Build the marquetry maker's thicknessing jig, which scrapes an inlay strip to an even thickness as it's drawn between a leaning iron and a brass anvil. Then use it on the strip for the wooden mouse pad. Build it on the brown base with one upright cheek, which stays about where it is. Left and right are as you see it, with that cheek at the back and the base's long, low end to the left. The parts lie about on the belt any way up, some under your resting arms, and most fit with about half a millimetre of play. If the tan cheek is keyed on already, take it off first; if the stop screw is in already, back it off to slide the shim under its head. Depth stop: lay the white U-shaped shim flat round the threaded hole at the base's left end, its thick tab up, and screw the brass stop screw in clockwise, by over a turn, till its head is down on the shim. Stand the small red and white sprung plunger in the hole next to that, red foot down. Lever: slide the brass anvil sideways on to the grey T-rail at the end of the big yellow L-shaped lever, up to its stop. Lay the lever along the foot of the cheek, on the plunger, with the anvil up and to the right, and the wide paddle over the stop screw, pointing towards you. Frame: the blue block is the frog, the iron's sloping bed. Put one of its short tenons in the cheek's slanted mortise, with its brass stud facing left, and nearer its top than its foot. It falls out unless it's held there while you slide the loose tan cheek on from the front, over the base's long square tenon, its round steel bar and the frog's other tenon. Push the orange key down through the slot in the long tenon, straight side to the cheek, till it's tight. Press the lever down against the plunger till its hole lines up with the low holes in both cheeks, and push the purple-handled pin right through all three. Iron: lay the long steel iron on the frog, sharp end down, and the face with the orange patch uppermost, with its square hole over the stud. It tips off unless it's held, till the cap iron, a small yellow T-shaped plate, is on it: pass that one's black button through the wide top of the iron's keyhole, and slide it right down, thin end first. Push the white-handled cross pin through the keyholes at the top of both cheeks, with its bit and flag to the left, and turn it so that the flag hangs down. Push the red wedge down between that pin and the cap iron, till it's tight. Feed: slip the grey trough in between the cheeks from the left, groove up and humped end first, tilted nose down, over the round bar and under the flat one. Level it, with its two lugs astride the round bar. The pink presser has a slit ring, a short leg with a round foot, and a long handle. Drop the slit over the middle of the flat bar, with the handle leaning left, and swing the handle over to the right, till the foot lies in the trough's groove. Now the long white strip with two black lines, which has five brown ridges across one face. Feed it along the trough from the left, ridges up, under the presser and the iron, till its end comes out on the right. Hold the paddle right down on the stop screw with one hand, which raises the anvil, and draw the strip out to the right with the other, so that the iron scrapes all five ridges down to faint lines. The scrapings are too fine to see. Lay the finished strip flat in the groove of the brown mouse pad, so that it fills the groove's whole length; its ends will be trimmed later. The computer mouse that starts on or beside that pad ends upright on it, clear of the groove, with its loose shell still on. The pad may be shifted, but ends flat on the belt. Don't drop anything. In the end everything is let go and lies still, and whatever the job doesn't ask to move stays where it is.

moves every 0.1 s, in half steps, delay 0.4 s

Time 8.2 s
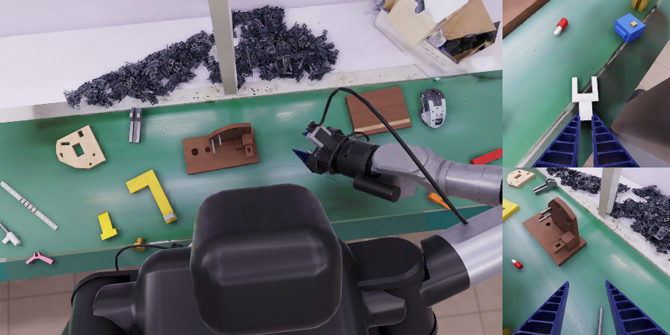C578 R532757319435563543555500584051e616662266 L470789253549570553571503430016e410693176

hold
hold
hold
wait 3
L494476494
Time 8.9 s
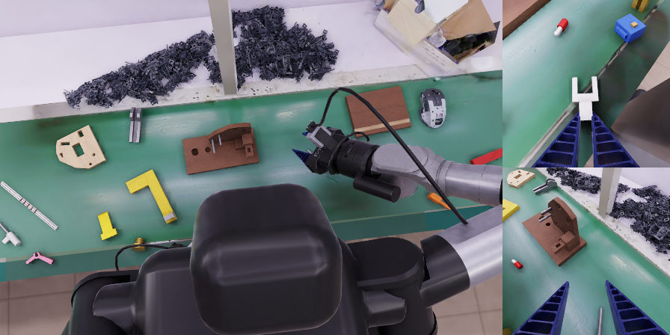C578 R532757319435563543555500584051e616662266 L470789253549570553571503430016e410693176

L487452487
L485446487
L487450491
L487450535492496499490
L489448575486492499490
L492442608490492499490
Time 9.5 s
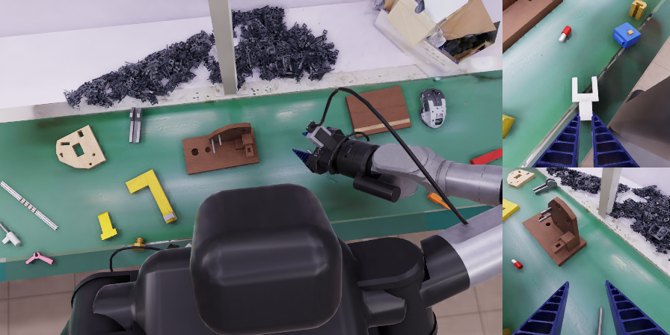C578 R532757319435563543555500584051e616662266 L469783252549569553571503430016e408689175

L494450606488494499490
L494456612488490499490
L492462612490486501490
L494468614492482505490
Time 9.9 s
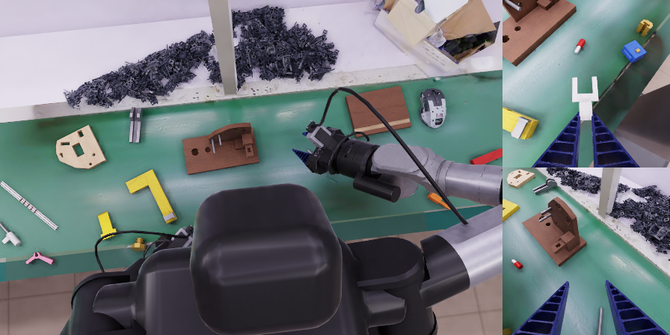C578 R532757319435563543555500584051e616662266 L466773261547574548574497433016e407690177

L494472614491478507490
L494484614495468510490
L492496614499458512490
L502520586505448510490
